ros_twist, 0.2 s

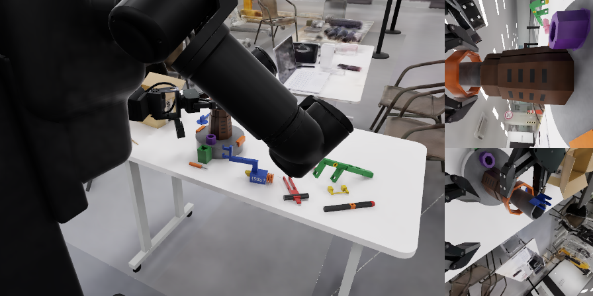R 492 -70 215, 73 39 -56, 68 -49 55, 68. L 507 39 193, 76 -65 0, 65 76 1, 71. Camera -345 -555 631, 70 48 -52, 56 -83 -1

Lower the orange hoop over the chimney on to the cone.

right_twist: {linear: {x: 0.000, y: 0.000, z: 0.000}, angular: {x: 0.00, y: 0.00, z: 0.00}}
right_gripper: {position: 0.068}
left_twist: {linear: {x: 0.000, y: 0.000, z: -0.036}, angular: {x: 0.00, y: 0.00, z: 0.00}}
left_gripper: {position: 0.029}
